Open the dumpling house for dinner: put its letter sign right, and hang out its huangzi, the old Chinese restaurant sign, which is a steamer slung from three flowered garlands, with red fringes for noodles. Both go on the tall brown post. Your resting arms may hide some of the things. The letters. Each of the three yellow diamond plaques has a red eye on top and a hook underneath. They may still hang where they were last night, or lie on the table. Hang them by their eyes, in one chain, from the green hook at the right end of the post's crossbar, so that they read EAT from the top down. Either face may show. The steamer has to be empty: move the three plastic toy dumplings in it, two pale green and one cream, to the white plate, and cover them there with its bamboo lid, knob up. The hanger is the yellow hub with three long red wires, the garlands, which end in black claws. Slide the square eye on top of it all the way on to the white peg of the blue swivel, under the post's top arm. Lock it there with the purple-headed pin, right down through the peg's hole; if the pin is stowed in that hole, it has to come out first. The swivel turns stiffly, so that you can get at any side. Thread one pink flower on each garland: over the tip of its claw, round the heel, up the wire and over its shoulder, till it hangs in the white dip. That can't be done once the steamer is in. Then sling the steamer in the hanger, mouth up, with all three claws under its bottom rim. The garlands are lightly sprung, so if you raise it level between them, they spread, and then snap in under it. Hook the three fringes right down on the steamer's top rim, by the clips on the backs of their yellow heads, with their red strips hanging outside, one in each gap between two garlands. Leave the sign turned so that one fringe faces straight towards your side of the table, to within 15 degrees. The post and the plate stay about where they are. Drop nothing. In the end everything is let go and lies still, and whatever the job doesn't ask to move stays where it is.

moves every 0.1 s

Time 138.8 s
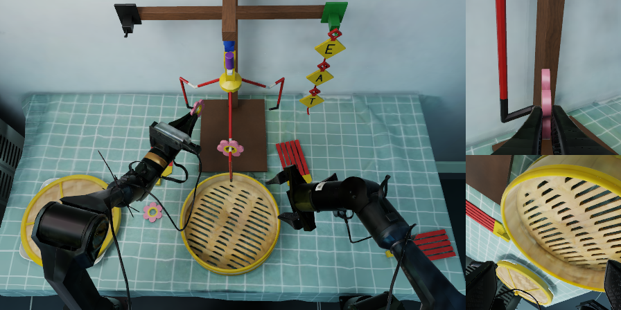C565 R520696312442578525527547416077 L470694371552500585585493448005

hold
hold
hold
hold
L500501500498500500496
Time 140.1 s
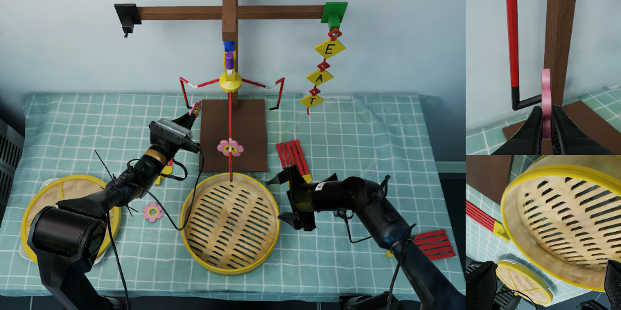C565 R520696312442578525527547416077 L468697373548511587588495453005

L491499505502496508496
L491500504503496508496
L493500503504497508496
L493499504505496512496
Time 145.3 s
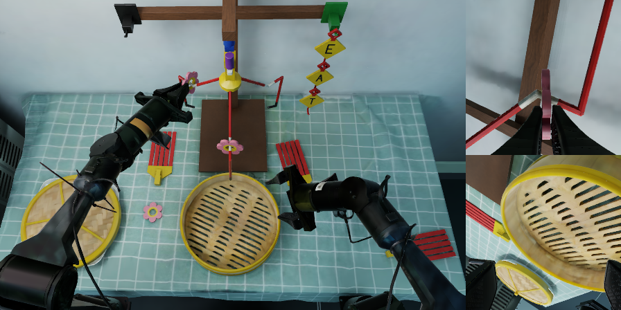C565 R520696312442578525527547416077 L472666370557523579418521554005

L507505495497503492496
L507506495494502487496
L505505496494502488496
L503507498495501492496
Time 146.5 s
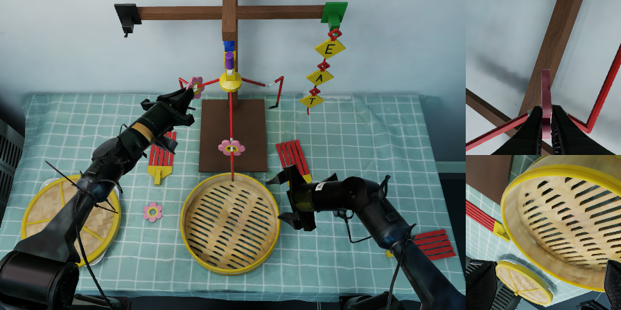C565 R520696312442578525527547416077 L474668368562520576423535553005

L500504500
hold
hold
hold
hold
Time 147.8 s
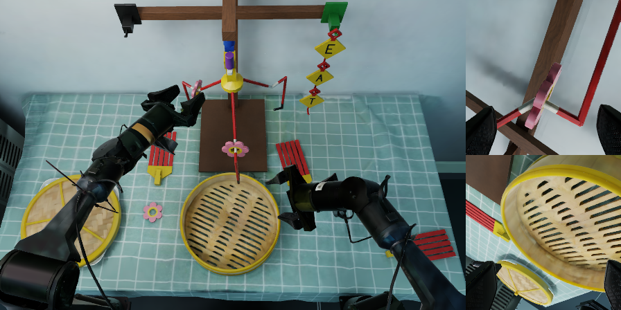C565 R520696312442578525527547416077 L474669368562521576423535554072

hold
L493498489
L486497479
L478496473497497497500
L475494473494494492500
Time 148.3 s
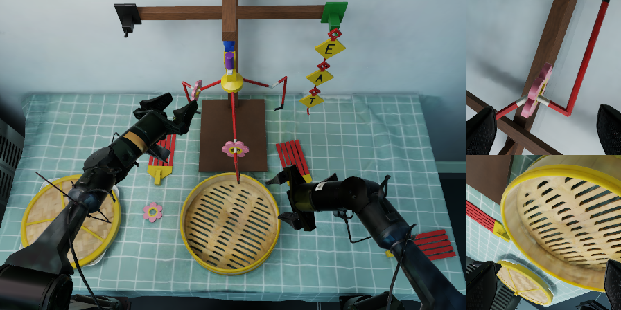C565 R520696312442578525527547416077 L469670363560522577422536551072

L478502475487487483500
L481511477480482475500
L482519480475478470500
L484523481473477468500
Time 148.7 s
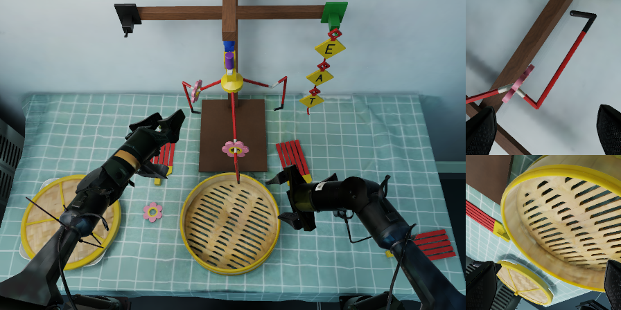C565 R520696312442578525527547416077 L462674356550526582426563525072

L484527480472476469500
L483531479471475470500
L480538475469473476500
L478544472467472481500
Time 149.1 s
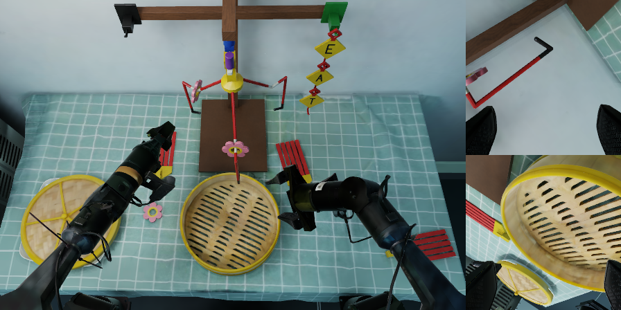C565 R520696312442578525527547416077 L456684350535541584446582482072

L480545470466471484500
L483544469467470484500
L485538472471468482500
L487532476474468480500
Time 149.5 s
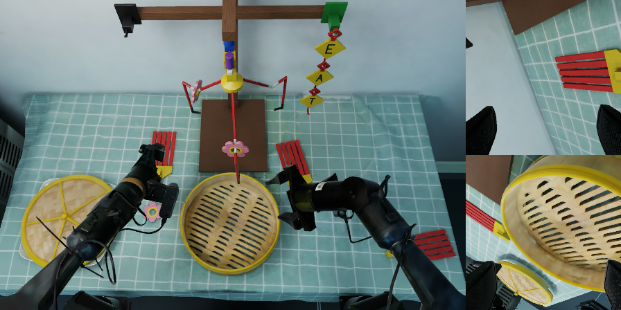C565 R520696312442578525527547416077 L450698341517565574472575440072

L490528479476466478500
L492527480476466478500
L493527480476465479500
L493526480475464480500
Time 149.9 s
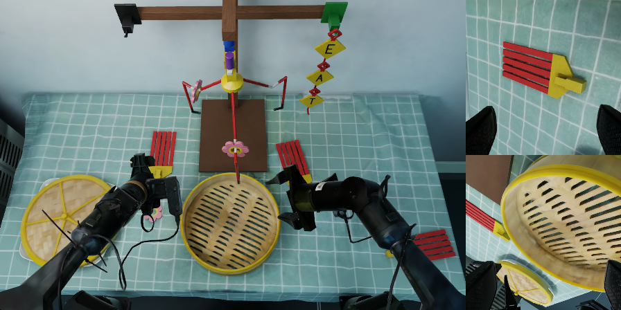C565 R520696312442578525527547416077 L446708334508580559513558420072

L493526480475463481500
L493525480475462483500
L493526479475462485500
L492526478475461487500
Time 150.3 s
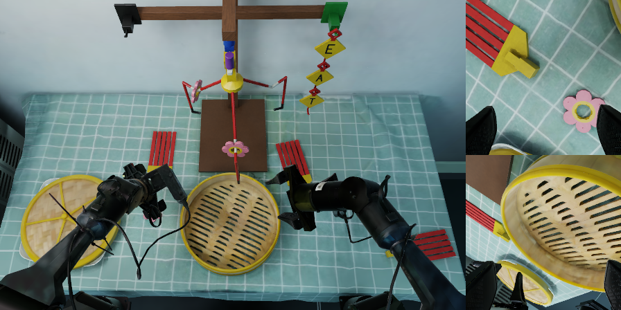C565 R520696312442578525527547416077 L442717328502593537555530422072

L492526477474461490500
L492525477473461491500
L493522481477467494500
L494519485480472496500
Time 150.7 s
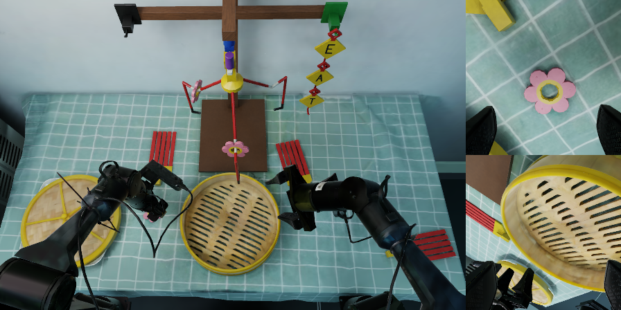C565 R520696312442578525527547416077 L438725321499599511583507445072

L497511491488483498500
L499504495493491499500
L501500498497496499500
hold
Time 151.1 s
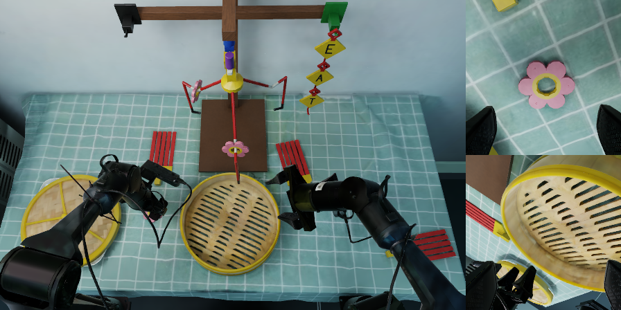C565 R520696312442578525527547416077 L437728319499600505588503453072

hold
hold
hold
hold
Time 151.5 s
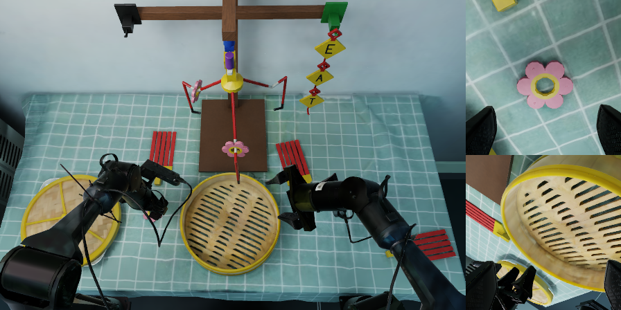C565 R520696312442578525527547416077 L438727319500600504589502454072

L501511501501499500500
L501521503
L501521503
L501520501
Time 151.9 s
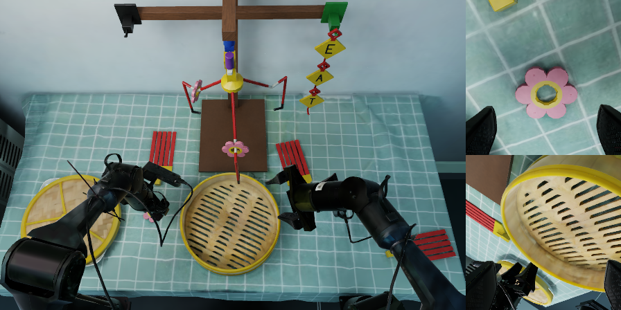C565 R520696312442578525527547416077 L438732320499600503590502456072

L500518499
L500515498
L500514498
L500512499
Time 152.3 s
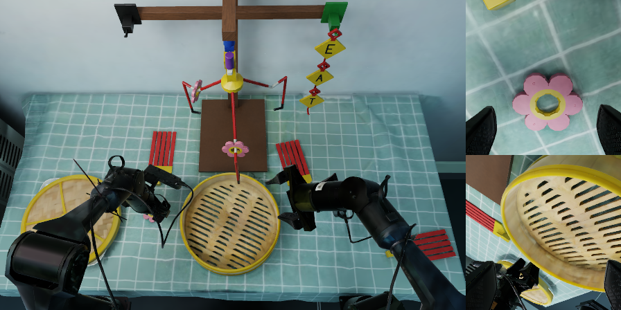C565 R520696312442578525527547416077 L437737319499600503590502456072

L500512499
L501511498
L501511498500501500500
L500511497
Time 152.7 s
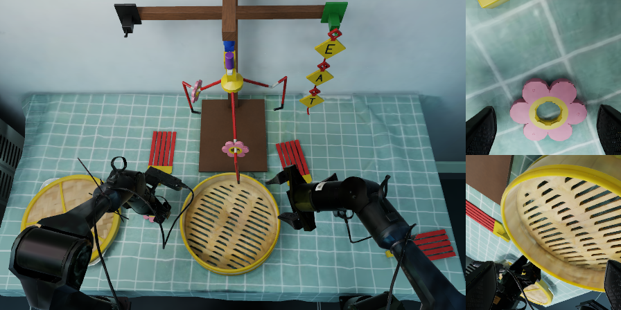C565 R520696312442578525527547416077 L437740319499600503590502457072

L500510497
L500507498
L500504499
L500502499
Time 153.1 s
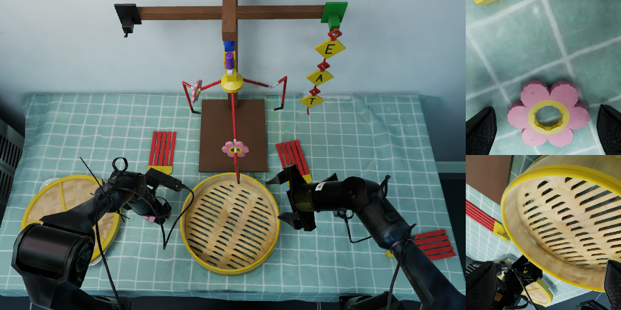C565 R520696312442578525527547416077 L437741319500600503591502458072

L500502499
L501502499
L501502498
L500502499
L500502499
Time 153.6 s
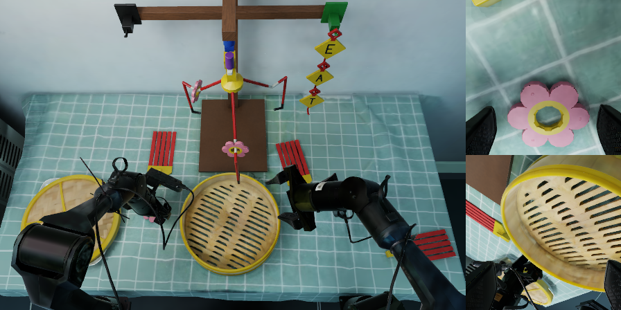C565 R520696312442578525527547416077 L437741319500600503590502456072

L500502498
L500502498
L500502498
L500502498
L500502498
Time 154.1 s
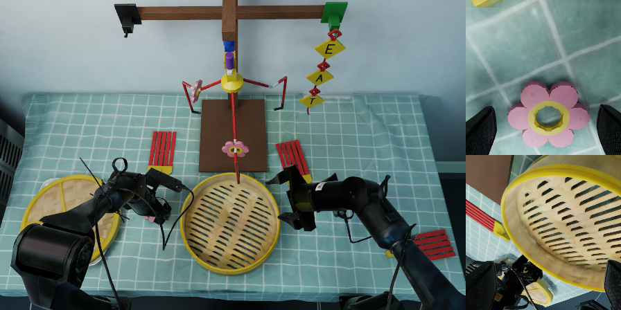C565 R520696312442578525527547416077 L437741319500600504590502456072

R493499503511496496460 L500502498499501500473
R486498506522491492460 L500502498499501500473
R477498504531484489463 L499502498499501501484
R474499501534480487482 L499502498499500501490
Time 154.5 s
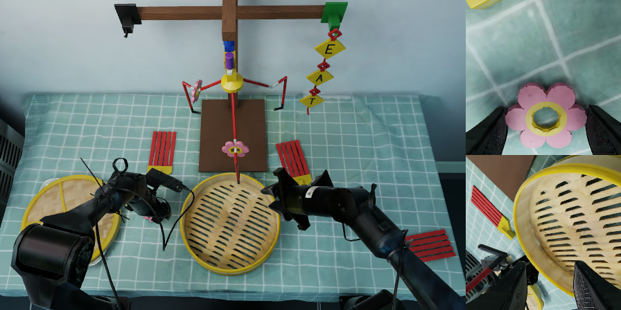C565 R515696313445576535541561432030 L438741319500600504590502456056

R472499498535477486494 L498502498499500501490
R472499497536476487500 L499502499499500501490
R468496497537476491500 L499501499
R465493498538476495500 L499501499
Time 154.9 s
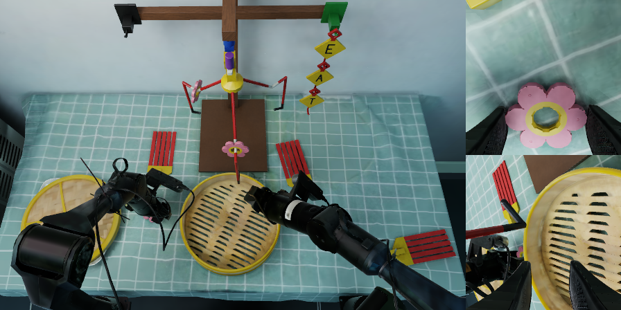C565 R506695312443567548563573473027 L438741319500600504590502456056

R459492495535480505500 L498488496498500501490
R455495491530484512500 L498474493496500501490
R460505488523485511500 L505461496499487496490
R466513486519485507500 L514450503504474491490
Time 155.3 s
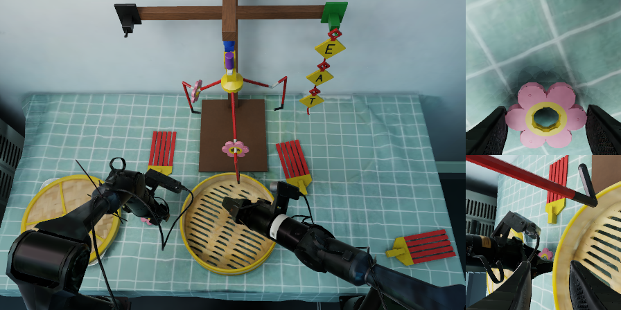C565 R493695310429545554559581509027 L438736316500600500592500460056

R479511489512489503500 L524447508507463485490
R488507492506494501500 L530448508507457482490
R495503496502498501500 L535451507505456479490
R497503497 L538453506503456477490
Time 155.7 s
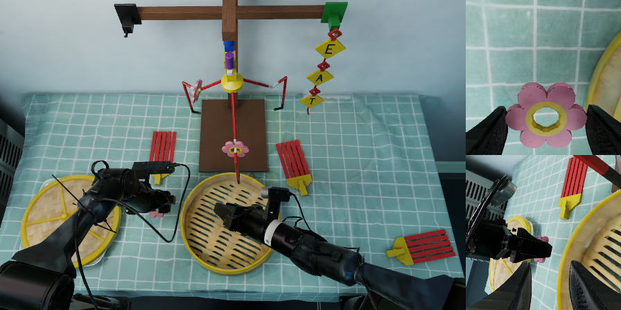C565 R490697309425540552556580520027 L445723317514599509599486504056

R499504498 L542457506500457475490
R499504498 L545459505498458473490
R499504498 L547463504495459472490
R499502499 L547465503493460472490
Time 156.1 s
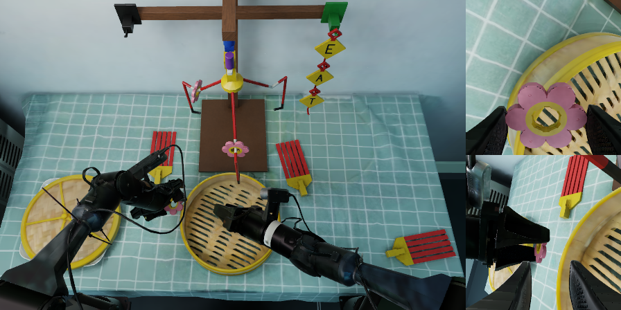C565 R489698308424540552556580520027 L459715316533593514580465549056

L546468503490461472490
L544470501488462472490
L538473500489469475490
L532475499490475479490
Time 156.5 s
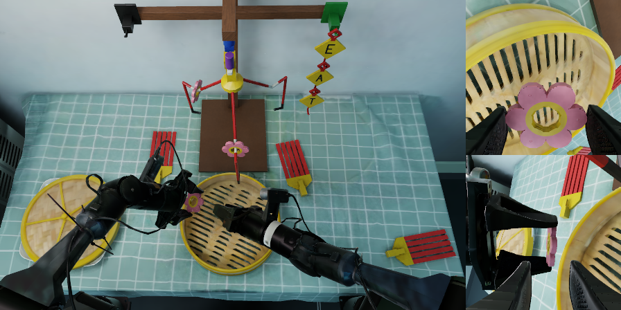C565 R489698308424540552556580520027 L472710315549586517544459580056

L521480500495486486490
L512483501499493492490
L506485502502497495490
L504486502503499497490
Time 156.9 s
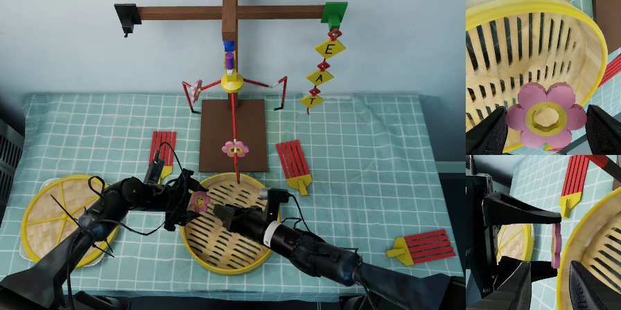C565 R489698308424540552556580520027 L475709315552583517534461585056

L504486502503499497490
L504486502503499497490
L503488502503500497490
L503491502
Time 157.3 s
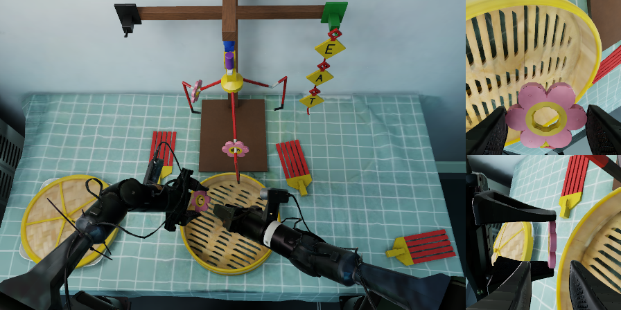C565 R489698308424540552556580520027 L476707315554582519532459585056

L502494502
L501497502
hold
hold
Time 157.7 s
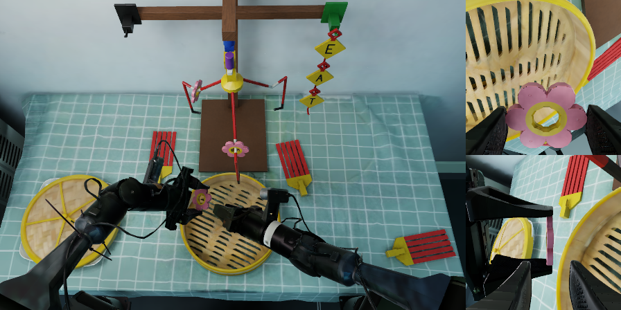C565 R489698308424540552556580520027 L476706315555581520532457585056

hold
hold
R494503504
R488506508
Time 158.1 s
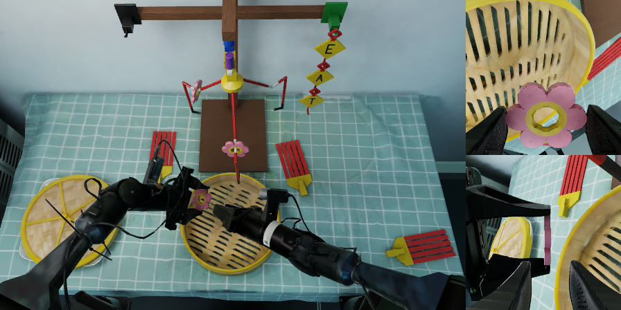C565 R489699308425541552557580520027 L476706315555581520532457584056

R486505509
R486501509
R487499508
R489499507
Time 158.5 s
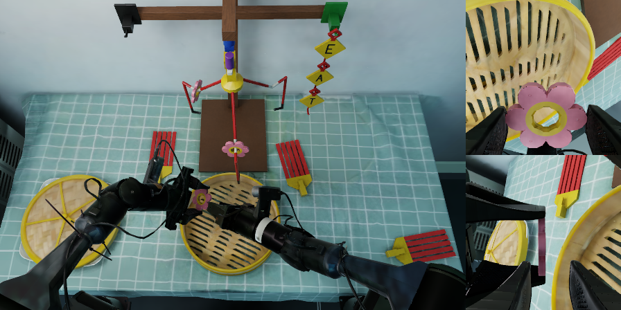C565 R485702311425542551558579519027 L476706315555581520532457584056

R491497506
R492497505
R491497506
R490498506
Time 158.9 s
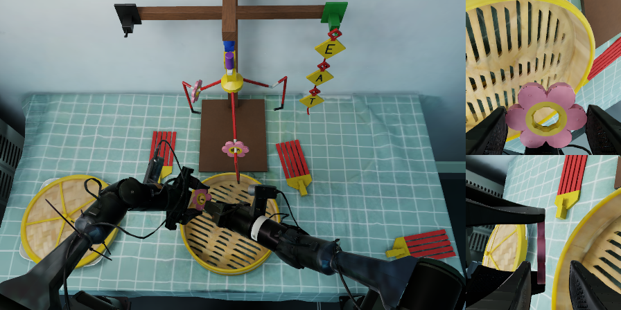C565 R483703312425542551558579519027 L476706315555581520532457584056

R491498506
R493496504
R495495503
R497494502
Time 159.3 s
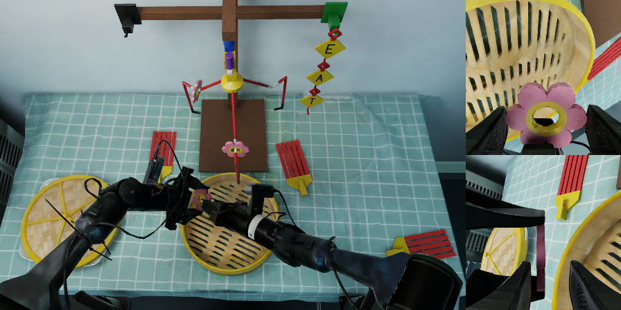C565 R482704313425542551557580520027 L476706315555581520532457584056

R497494502
R497494502
R497494502
R498495502
R499496501
R499498500
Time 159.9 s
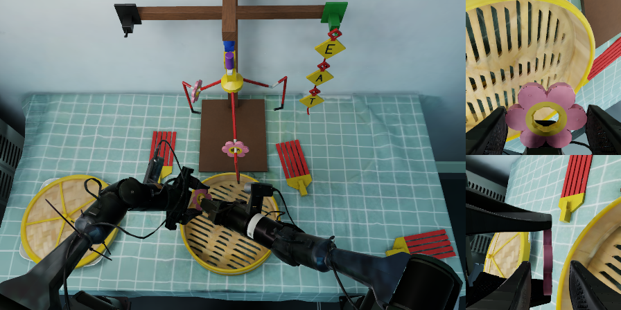C565 R481703313425540552557580520027 L476706315555581520532457584056

hold
R500499500499500500474
R500499500500500500474
R500500500499500500487
